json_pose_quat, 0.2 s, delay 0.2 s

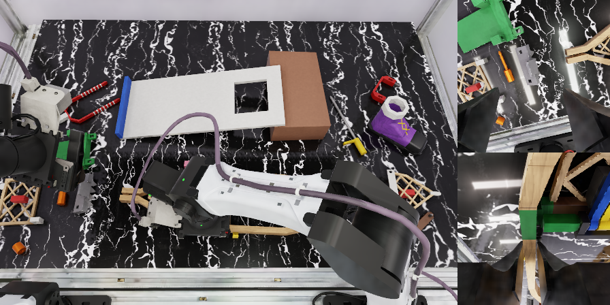R 167 -9 14, 0 -2 -100, 100 -4 1, 13. L 240 287 157, 51 -14 -85, -28 -96 -1, 76. Camera -10 -11 724, 45 -1 -89, 0 -100 1
{"right": {"position": [0.167, -0.009, 0.014], "rotation": [0.008, 0.720, 0.694, -0.004], "gripper": 0.013}, "left": {"position": [0.240, 0.287, 0.157], "rotation": [0.035, 0.952, -0.139, 0.271], "gripper": 0.076}}

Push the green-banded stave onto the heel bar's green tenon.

{"right": {"position": [0.172, -0.010, 0.014], "rotation": [0.005, 0.723, 0.691, -0.008], "gripper": 0.000}, "left": {"position": [0.241, 0.287, 0.157]}}
